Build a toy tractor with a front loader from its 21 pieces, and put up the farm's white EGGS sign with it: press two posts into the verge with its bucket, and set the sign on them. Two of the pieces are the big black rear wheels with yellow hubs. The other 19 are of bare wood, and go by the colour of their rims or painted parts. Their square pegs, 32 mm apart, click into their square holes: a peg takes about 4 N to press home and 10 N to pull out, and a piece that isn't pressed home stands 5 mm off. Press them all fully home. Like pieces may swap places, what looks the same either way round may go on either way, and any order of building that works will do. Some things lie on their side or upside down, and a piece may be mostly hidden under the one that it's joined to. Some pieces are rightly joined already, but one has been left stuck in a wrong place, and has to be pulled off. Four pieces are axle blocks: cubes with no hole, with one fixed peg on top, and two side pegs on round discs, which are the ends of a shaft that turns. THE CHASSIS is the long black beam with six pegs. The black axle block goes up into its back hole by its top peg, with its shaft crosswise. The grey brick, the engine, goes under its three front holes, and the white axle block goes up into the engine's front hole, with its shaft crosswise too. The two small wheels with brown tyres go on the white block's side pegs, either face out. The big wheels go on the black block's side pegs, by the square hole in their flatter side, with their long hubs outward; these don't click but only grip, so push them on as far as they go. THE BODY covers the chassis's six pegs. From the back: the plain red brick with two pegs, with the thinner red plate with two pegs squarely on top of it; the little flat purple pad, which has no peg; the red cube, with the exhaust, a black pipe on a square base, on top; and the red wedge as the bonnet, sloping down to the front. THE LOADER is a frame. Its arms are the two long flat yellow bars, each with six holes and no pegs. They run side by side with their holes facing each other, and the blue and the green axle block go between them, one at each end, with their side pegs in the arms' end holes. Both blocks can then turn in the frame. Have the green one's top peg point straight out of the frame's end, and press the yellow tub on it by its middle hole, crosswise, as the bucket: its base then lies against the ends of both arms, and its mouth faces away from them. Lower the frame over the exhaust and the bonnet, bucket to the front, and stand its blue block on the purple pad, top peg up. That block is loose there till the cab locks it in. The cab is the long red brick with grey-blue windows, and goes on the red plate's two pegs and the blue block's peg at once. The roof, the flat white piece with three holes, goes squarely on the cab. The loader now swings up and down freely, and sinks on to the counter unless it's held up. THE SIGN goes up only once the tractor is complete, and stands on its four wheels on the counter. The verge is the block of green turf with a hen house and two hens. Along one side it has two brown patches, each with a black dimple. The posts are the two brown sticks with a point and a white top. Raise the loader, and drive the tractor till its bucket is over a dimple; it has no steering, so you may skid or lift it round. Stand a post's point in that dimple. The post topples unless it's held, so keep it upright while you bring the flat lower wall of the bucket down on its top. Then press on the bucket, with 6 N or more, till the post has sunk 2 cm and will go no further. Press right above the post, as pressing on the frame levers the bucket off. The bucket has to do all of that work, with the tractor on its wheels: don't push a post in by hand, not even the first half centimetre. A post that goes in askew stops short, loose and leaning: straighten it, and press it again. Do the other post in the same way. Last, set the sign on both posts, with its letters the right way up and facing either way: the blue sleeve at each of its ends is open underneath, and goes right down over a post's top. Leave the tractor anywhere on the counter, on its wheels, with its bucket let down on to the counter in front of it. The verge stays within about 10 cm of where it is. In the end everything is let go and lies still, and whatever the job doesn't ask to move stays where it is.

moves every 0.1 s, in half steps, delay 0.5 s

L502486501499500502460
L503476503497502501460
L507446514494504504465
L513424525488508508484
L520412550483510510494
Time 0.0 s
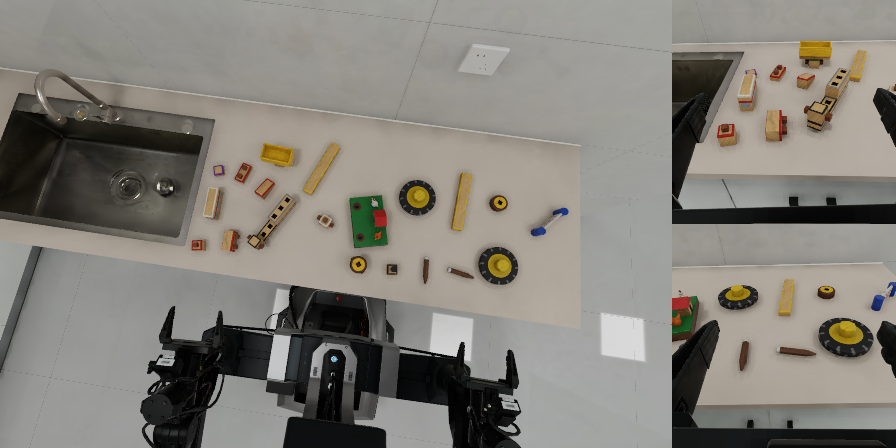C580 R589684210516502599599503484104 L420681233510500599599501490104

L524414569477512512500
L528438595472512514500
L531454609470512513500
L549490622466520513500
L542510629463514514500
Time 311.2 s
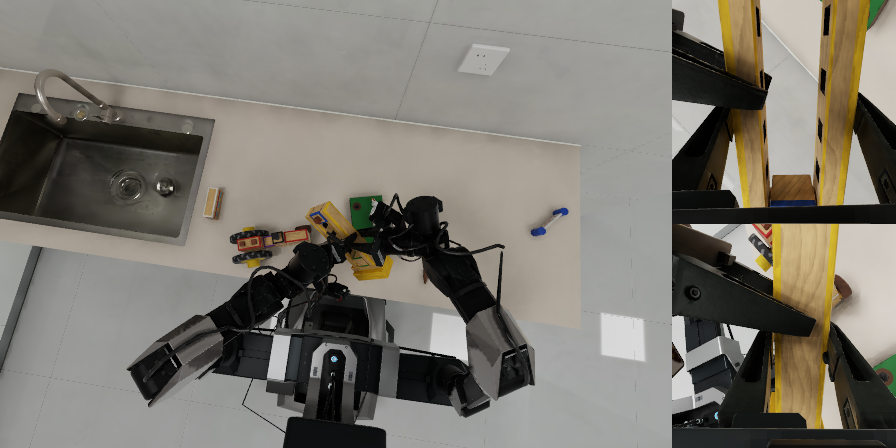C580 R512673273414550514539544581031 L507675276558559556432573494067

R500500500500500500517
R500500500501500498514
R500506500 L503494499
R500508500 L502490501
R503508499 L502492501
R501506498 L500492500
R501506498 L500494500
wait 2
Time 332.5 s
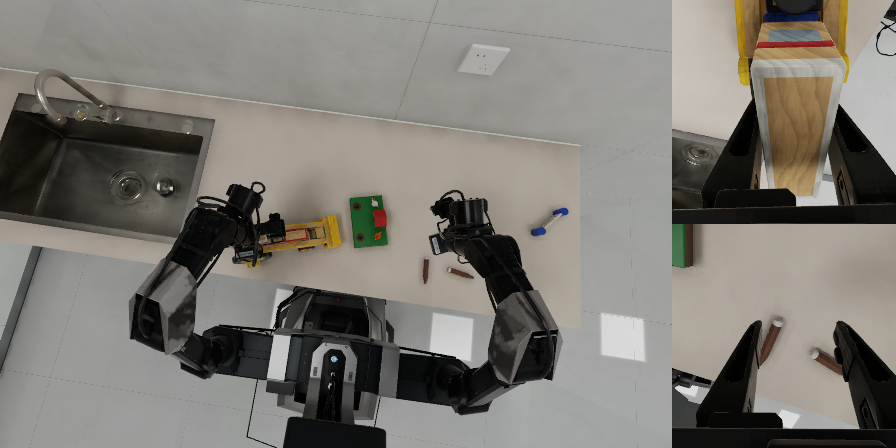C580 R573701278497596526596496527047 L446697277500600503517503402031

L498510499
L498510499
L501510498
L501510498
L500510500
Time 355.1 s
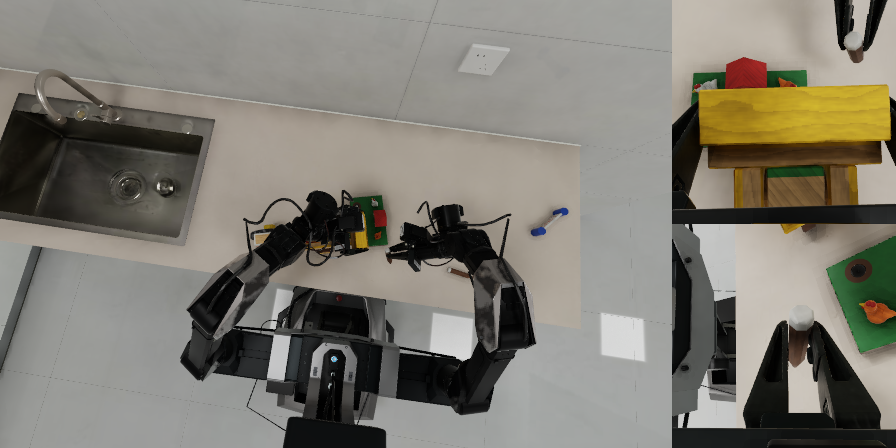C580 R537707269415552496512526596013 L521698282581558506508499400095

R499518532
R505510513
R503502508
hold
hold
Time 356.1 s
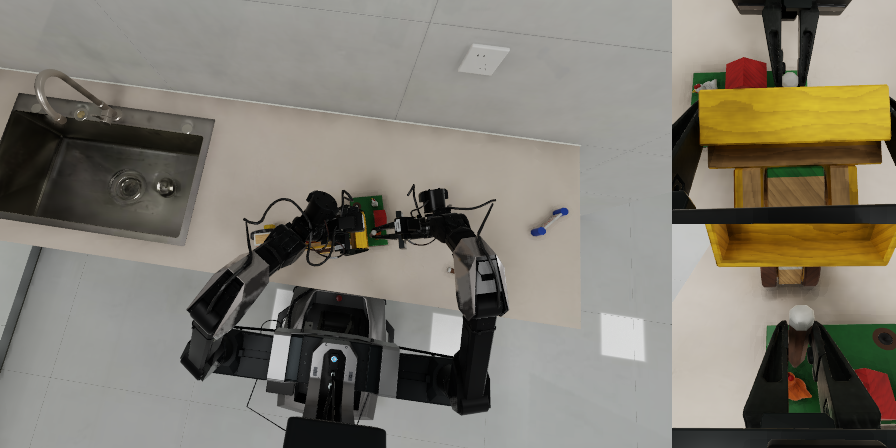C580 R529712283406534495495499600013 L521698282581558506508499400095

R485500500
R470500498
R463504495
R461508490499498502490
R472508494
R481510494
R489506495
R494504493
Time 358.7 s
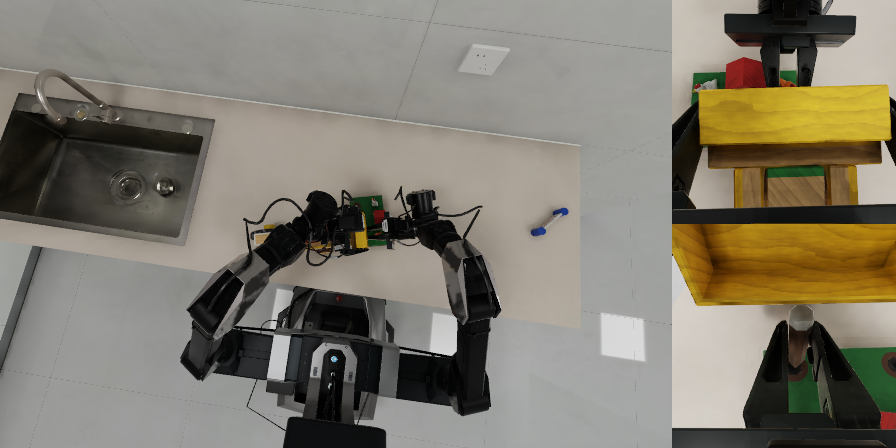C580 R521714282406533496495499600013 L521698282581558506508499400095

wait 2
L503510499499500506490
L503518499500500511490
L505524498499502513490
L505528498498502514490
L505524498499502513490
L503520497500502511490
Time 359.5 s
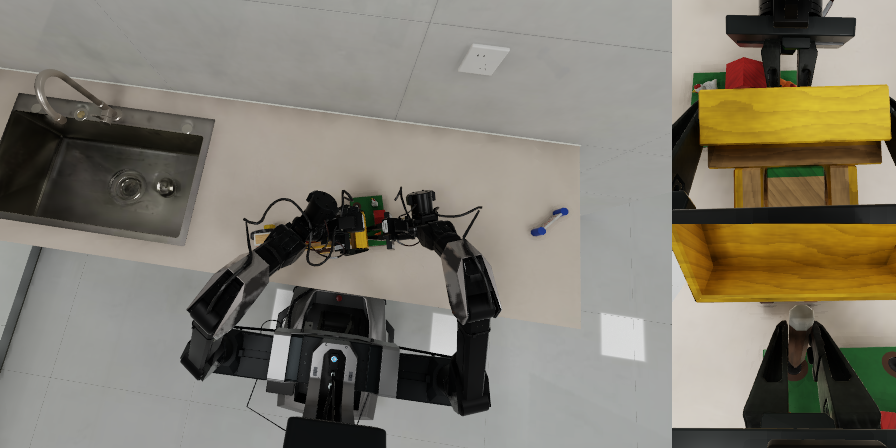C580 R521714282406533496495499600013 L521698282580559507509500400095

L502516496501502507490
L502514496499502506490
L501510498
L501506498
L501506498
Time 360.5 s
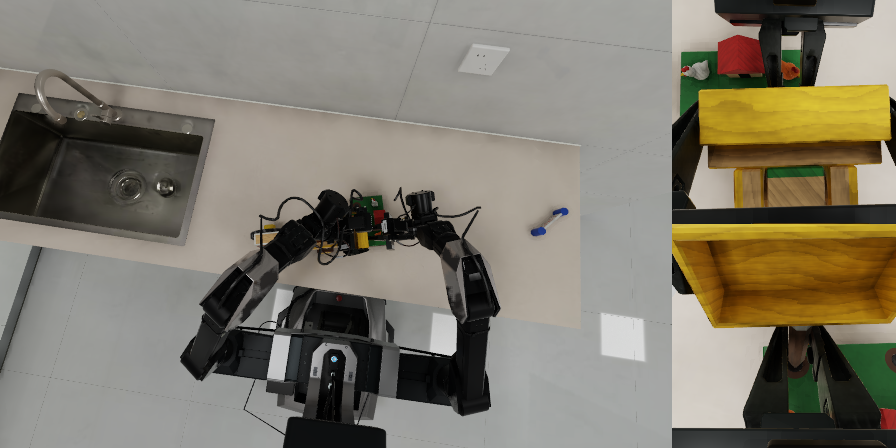C580 R521715282406534496495499600013 L521704283572569506509499400095

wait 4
R500498500500500500520
R500500500500500500520
R502500501501500498515
R502504501 L495502502
R502506501 L495502502
R502506501
R500504500
hold
hold
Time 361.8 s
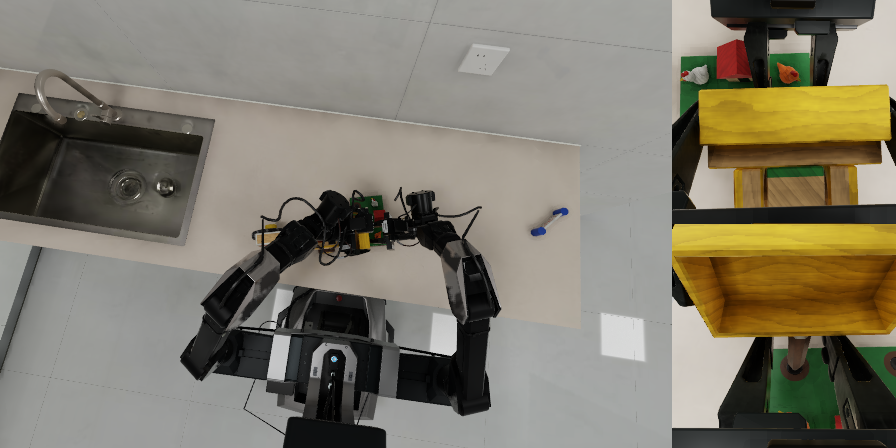C580 R521714282406533496495499600031 L522704282572569506508500400095

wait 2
R510500502 L498506499
R519500502 L496510498498498504490
R529498504 L496516498498498505490
R537500505 L496520498497498507490
R535502504 L498522499497498507490
R529502504 L499524497497498507490
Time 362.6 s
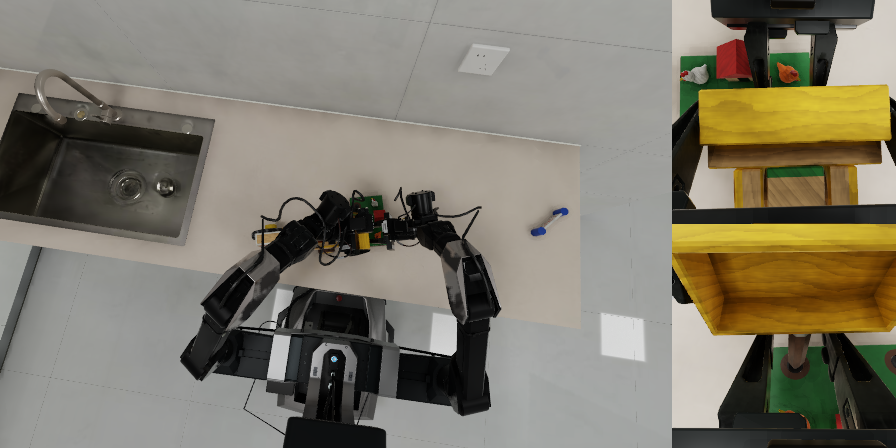C580 R521714282406534495495499600031 L522704282572569505508500400095

R516502503 L499522497497500507490
R507500503 L501520498499500508490
L501520498499498508490
L501520498499498506490
L501522498498500505490
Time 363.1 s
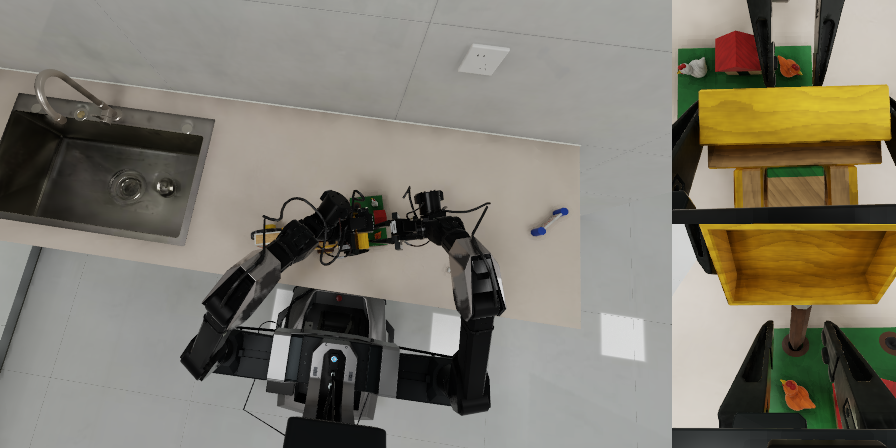C580 R528714282406534495494498600031 L521706283570571506509500400095

L499524497497500507490
L497526497497498507490
L495528496497498507490
L497530497497498507490
L500534496496498509490
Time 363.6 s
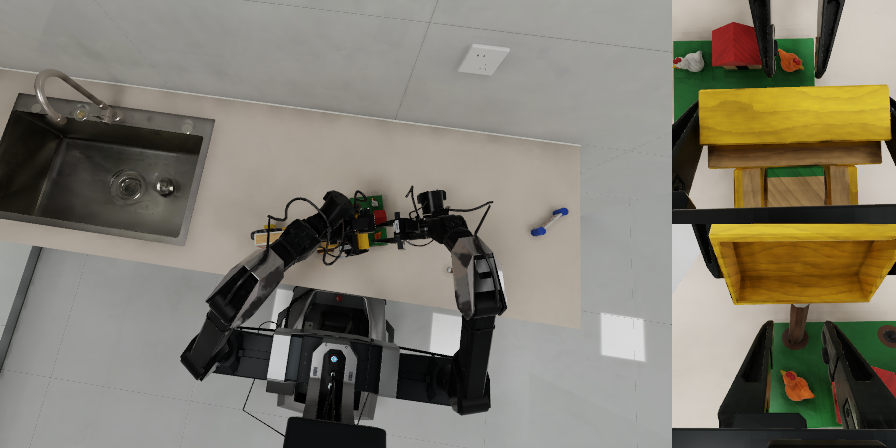C580 R529714282406534496495499600031 L522708283567574506509500400095

L497532501494498508490
L489532504494498508490
L484532502495498507490
L479532498495498507490
L480532491497498507490
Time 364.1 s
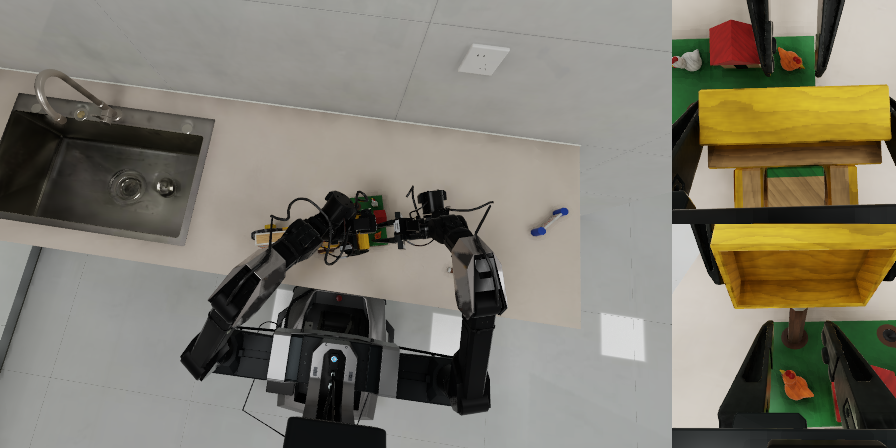C580 R529714282406534496495499600031 L522709283566574506508500400095

L480532487494496508490
L489532486493496510490
L496532485493498510490
L497532492493498510490
L497532497493498510490
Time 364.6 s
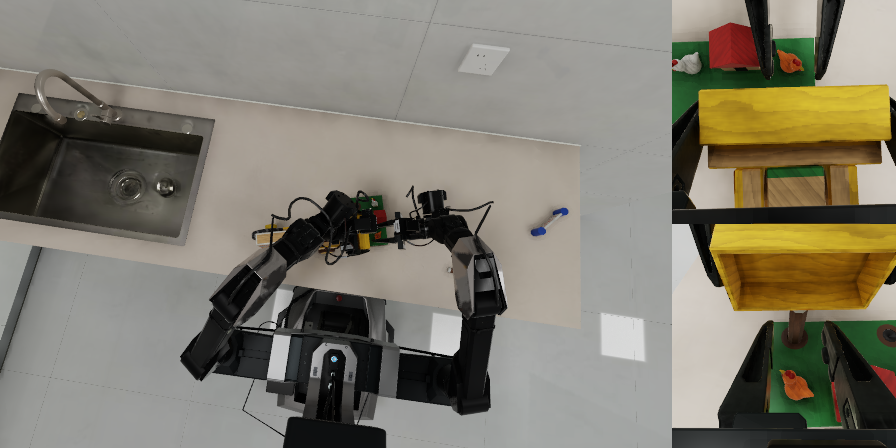C580 R529714282406534496495499600031 L522709282567574505508500400095

L492534499493496510490
L486536498493496510490
L486536496494498508490
L488536493494498508490
L492524494495498507490
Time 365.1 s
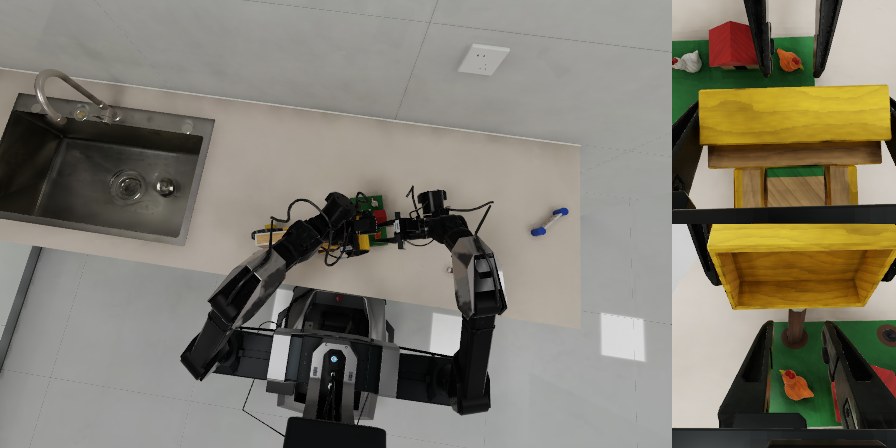C580 R529714282406534496495499600031 L522709282566575506508501400095

L495514496497498503490
L497506497497500501490
L501498498498500499490
hold
hold
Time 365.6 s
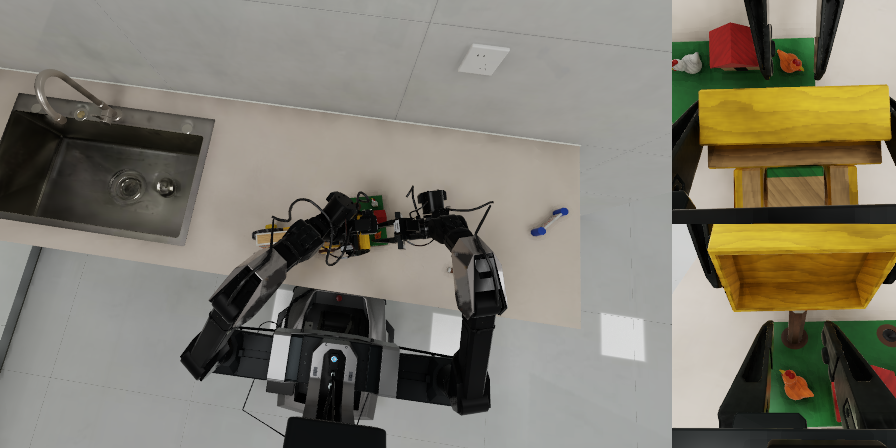C580 R529714282406534496495499600031 L522709282566574506508501400095

hold
hold
R511500500
R523500501
R550502500496504485500
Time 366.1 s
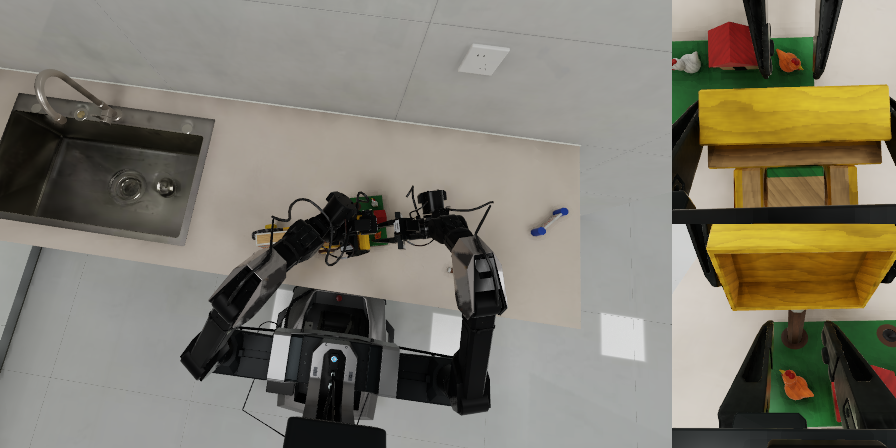C580 R529714282406534496495499600031 L522709282566575506508501400095

R571502496491506470500
R590496483488510453500
R599490473486514442500
R601480463489514436500
R598480455489514436500
R597486448488514433500
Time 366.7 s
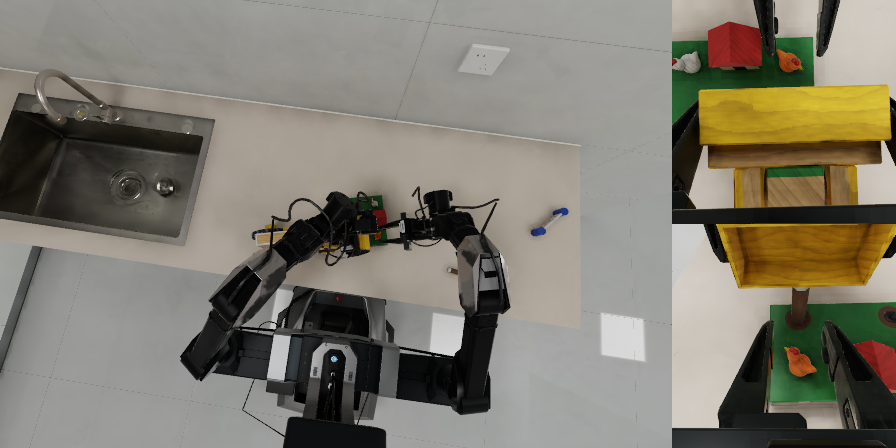C580 R537716281410543495496503600031 L522709282566575506508501400095

R594490445488512433500
R592494444490512432500
R590498443492512433500
R584506443493510431500
R580514446495510432500
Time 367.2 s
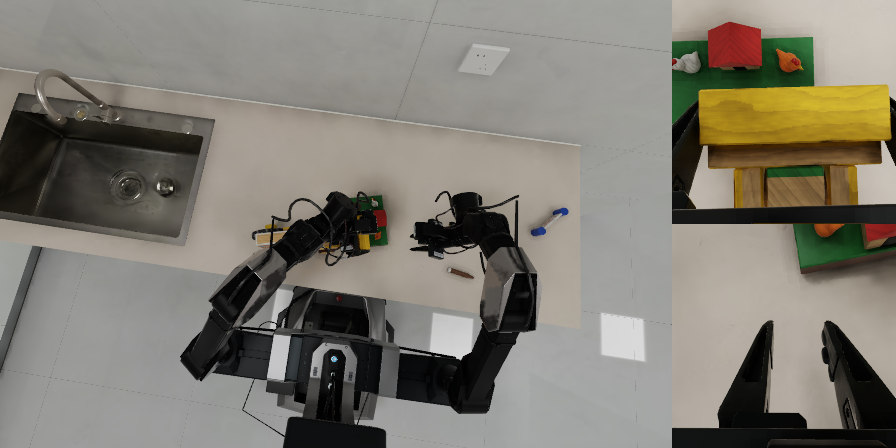C580 R563716273448585496512512599031 L522709282566575506508501400095

R559524456495506441500
R545532463496504450500
R523530477497500466500
R511528485497500481500
R502516495500500491500
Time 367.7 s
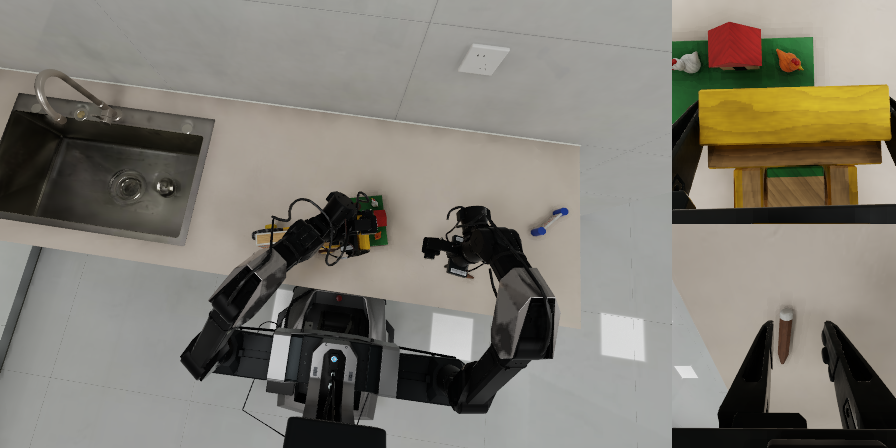C580 R587717261507599491530506595031 L522709282566575506508501400095

R500508496
R497504497
R499502497
hold
hold
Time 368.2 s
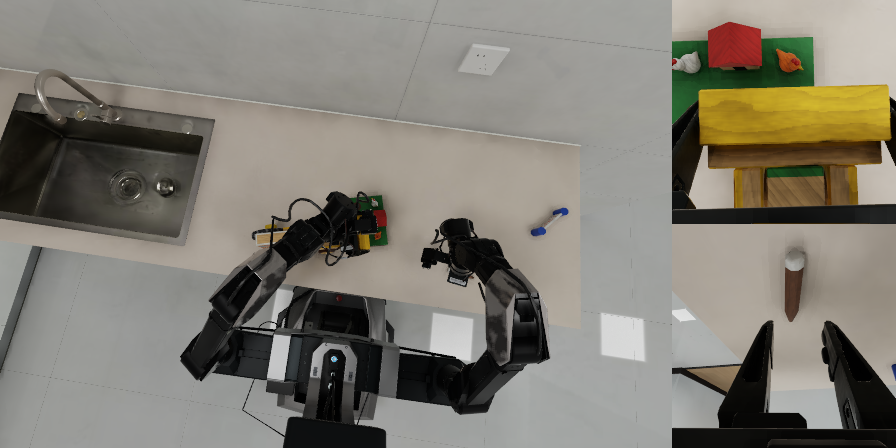C580 R593722256532594490533499594031 L522709282566575506508501400095

hold
hold
hold
R503518499499500502507
R505536498499500502507
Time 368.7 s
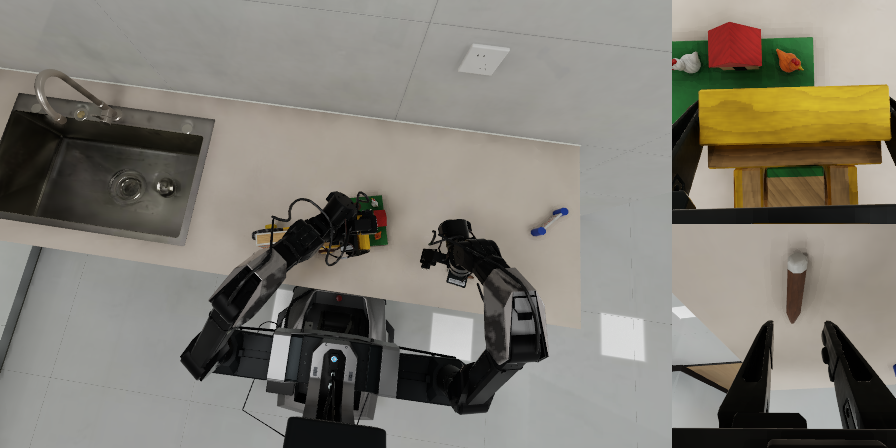C580 R593723256533594490533499595031 L522709282566575506508500400095

R509554493
R512562492
R510550491
R508536492
R504518495
R503508497
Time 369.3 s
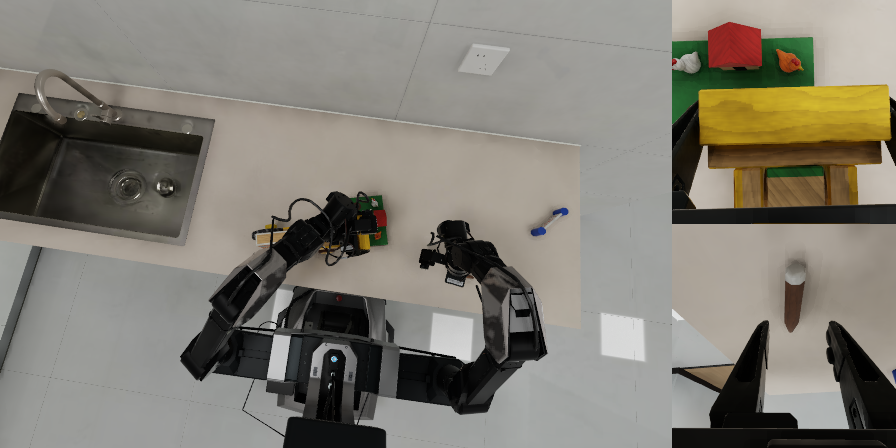C580 R594728256533594491532498595037 L522709282566575506508500400095

hold
hold
hold
hold
hold
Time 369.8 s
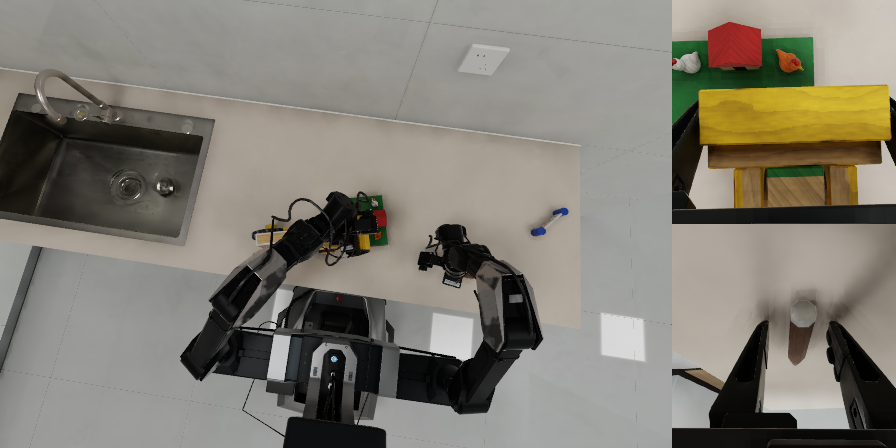C580 R595735255533594490532499595037 L522709282566575506508500400095

hold
hold
R500500500500502500462
R500500500500502500462
R500500500500500500476
R499500502502500501488
R500500500500500500488
R500498500500500500488
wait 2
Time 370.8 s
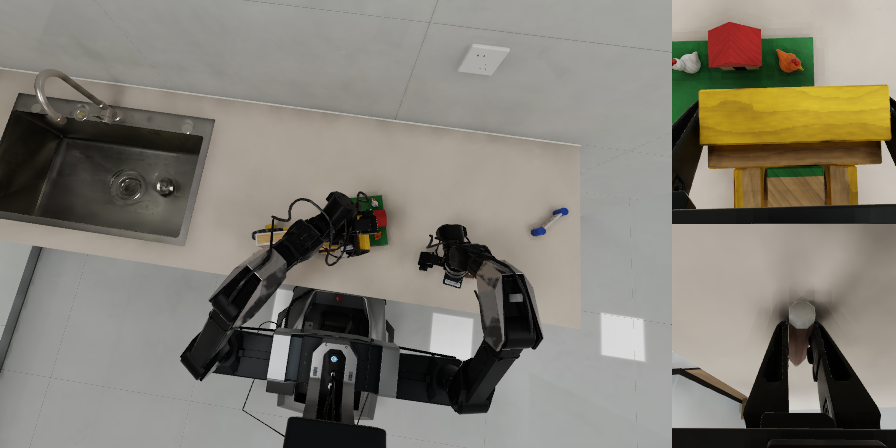C580 R595735255533594490532499595013 L522709282566575506508500400095

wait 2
L500488500501500494490
L500476500498500488490
L497452501501500478490
L497430501504500467490
L498430510506496470490
L497442516505492478490
L499460528506490487490
L497470536506486492490
L497472542507484494490
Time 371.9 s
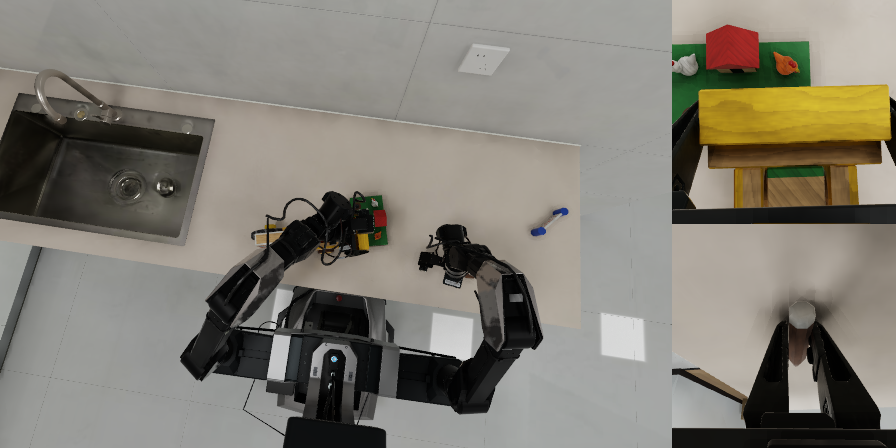C580 R595735255533594490532499595013 L522706282574567504508498400095

L496474544505484493490
L495476546505484493490
L493476547506484496490
L493476547506482496490
L493474545507484494490
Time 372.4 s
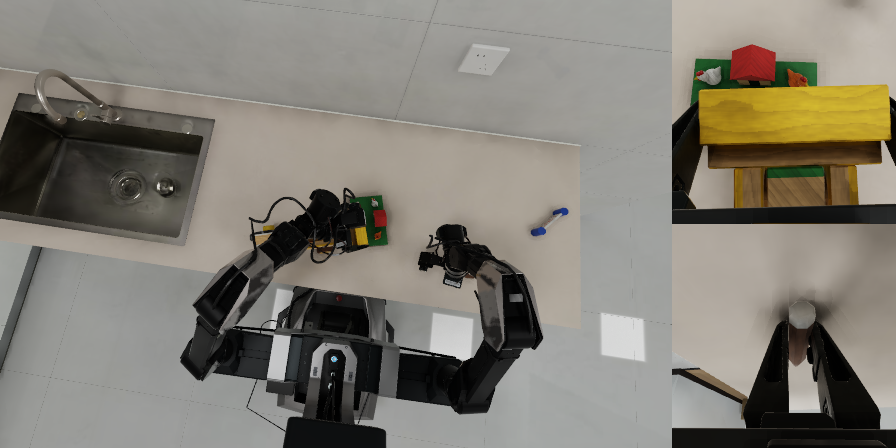C580 R595735255533594490532499595013 L520702286578562511516497401095

L492474544507484494490
L491474546507484494490
L489472545507482494490
L489472545507482494490
L490470544507484494490
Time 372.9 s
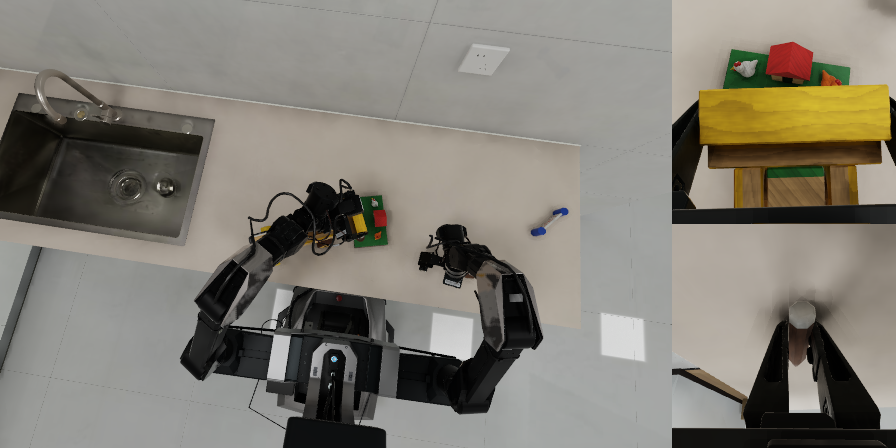C580 R595735255533594490532499595013 L518702295576562520528497404095

L487470545507484494490
L485470544509484495490
L485470544509484495490
L490470537509488495490
L495470533507490494490
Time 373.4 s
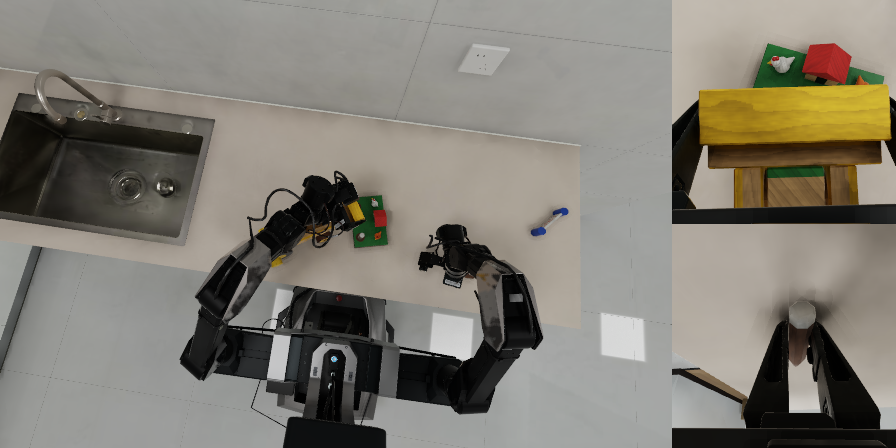C580 R595735255533594490532499595013 L515702303572562530540497409095

L510470528509494495490
L521470527509498495490
L520470520509500495490
L511468514509500495490
L505468509509500495490
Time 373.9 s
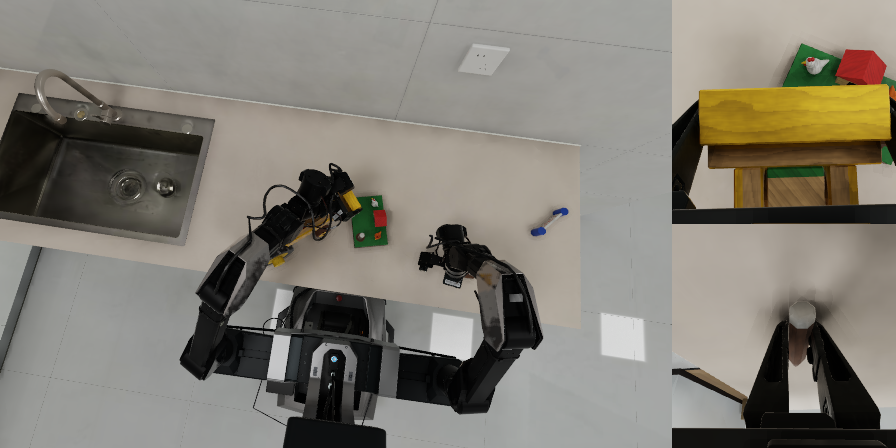C580 R595735255533594490532499595013 L512702309568563537550497413095

L503470508507500494490
L505470509507500494490
L505468509509500495490
L503474508507500494490
L502482505
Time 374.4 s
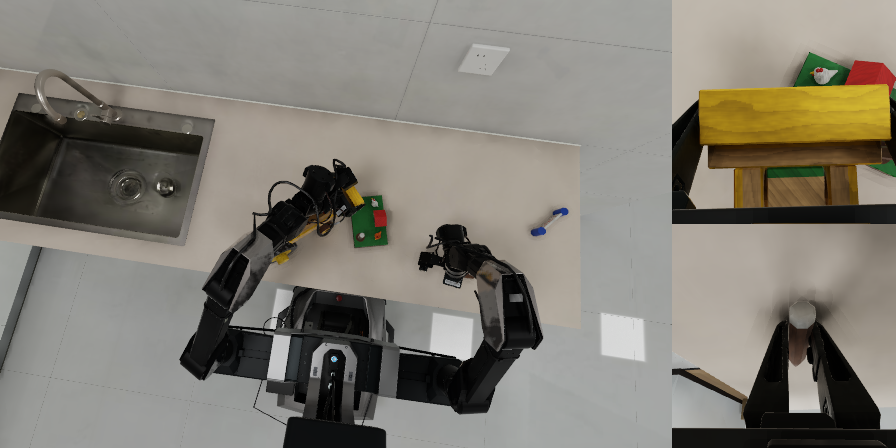C580 R595735255533594490532499595013 L514702312568563538551498414095

L499488502
L499494502
hold
hold
hold
